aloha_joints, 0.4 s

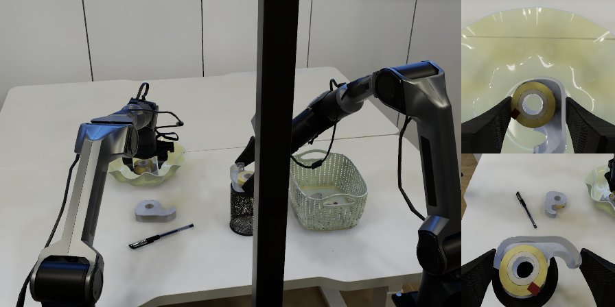R joints 18 115 -73 64 53 -112, 348 -18 126, 1 77 -64, 100 0 1, 93. L joints -14 147 -127 12 46 -23, 600 202 25, 48 3 -88, 6 -100 0, 61. Camera -709 145 737, 88 -11 -47, -12 -99 0
[-0.240, 2.564, -2.210, 0.212, 0.797, -0.405, 0.61, 0.316, 2.005, -1.267, 1.110, 0.918, -1.955, 0.93]

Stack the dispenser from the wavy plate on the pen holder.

[-0.240, 2.564, -2.210, 0.212, 0.796, -0.405, 0.50, 0.316, 2.002, -1.260, 1.112, 0.917, -1.959, 1.00]
